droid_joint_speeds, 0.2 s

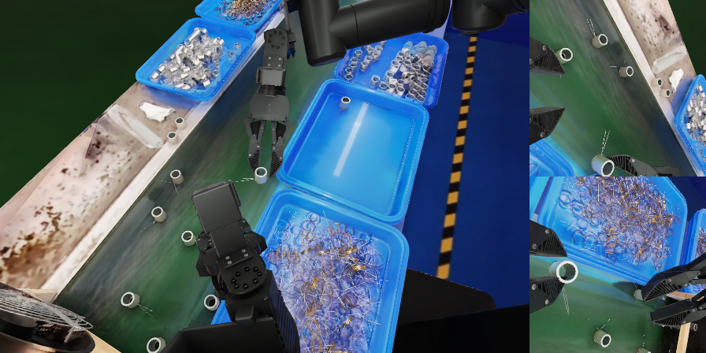R joints -30 -53 44 -90 -14 -1 73, 397 -153 96, -16 69 -70, 97 24 1, 24. L joints -29 39 -48 -125 64 60 26, 416 2 124, 50 -50 -70, -72 -70 -2, 39. Camera 282 142 596, 18 -49 -85, -94 -34 0

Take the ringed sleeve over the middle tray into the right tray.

[0.78, -0.78, -0.30, -0.88, -0.48, 0.43, -0.95, 0.87, 0.57, -0.25, 0.47, -0.10, 0.16, 0.06, 0.83, 0.63]
